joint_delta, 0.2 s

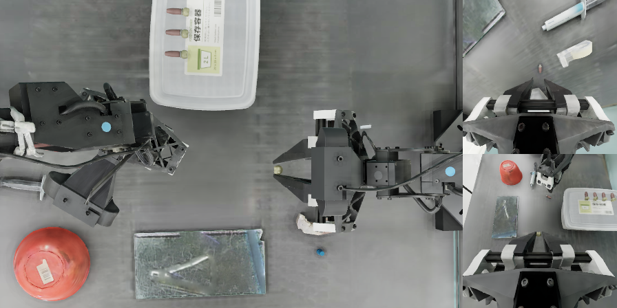R joints -1 -15 56 -2 3 3, 2 -117 126, 1 72 -70, 100 -1 0, 10. L joints 8 15 19 1 55 127, 54 84 66, 0 -2 -100, 50 87 -1, 25. Camera 16 12 859, 1 -8 -100, 0 -100 8

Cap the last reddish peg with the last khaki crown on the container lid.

R498502502475494523490 L504507505494501511501
